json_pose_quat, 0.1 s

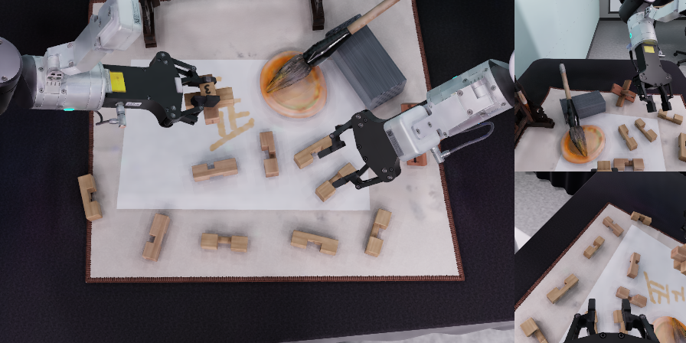R 390 -96 117, -21 79 -58, 87 42 26, 33. L 485 66 140, 15 -85 -51, -99 -16 -2, 17. Camera 143 -5 860, 31 1 -95, -3 -100 -2
{"right": {"position": [0.390, -0.096, 0.117], "rotation": [0.313, -0.420, -0.783, -0.335], "gripper": 0.033}, "left": {"position": [0.485, 0.066, 0.140], "rotation": [0.313, 0.659, -0.567, 0.382], "gripper": 0.017}}

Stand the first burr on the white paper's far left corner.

{"right": {"position": [0.382, -0.110, 0.116], "rotation": [0.241, -0.366, -0.860, -0.259], "gripper": 0.032}, "left": {"position": [0.527, 0.114, 0.123], "rotation": [0.283, 0.708, -0.502, 0.408], "gripper": 0.000}}
